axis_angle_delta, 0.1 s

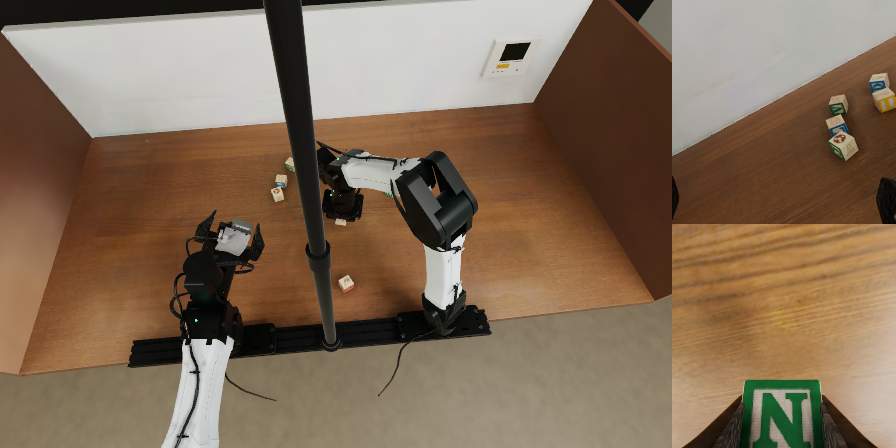R 303 -40 62, 13 2 -99, -23 -97 -5, 30. L 239 215 183, 98 -16 -9, -19 -88 -43, 100. Camera -196 8 865, 51 -3 -86, -9 -100 -1

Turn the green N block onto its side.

right position: -0.9 2.7 -0.4; rotation: 0.33 0.87 -0.36 24.2; gripper: 1.9
left position: 0.0 0.0 0.0
